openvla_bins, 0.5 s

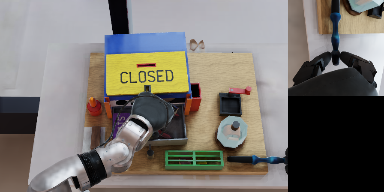R 335 147 867, -15 -5 99, 1 -100 -4, 18, tips -11 64 126, -11 90 123, -47 34 57. L 35 74 893, 22 51 83, 69 -69 25, 15, tips 23 66 119, 27 87 123, 51 33 44. Camera 892, -1 -45 -89

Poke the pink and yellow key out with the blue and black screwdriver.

128 128 128 128 128 128 0 128 128 128 128 128 128 128 128 128 122 118 93 149 128 131 59 128 128 128 128 128 128 128 128 128
